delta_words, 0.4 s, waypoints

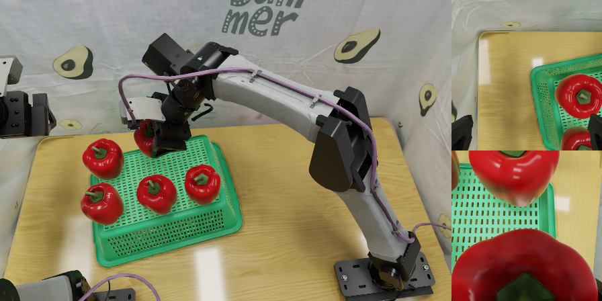R -154 600 390, -57 81 -13, -27 -3 96, 69. L -350 474 340, -2 89 45, 100 -2 8, 89. Camera 773, 0 86 52, 100 0 0

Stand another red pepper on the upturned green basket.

R left 11 down 26 near 11 tipnear 3 tipleft 2 close 5 L tipaway 0 open 1
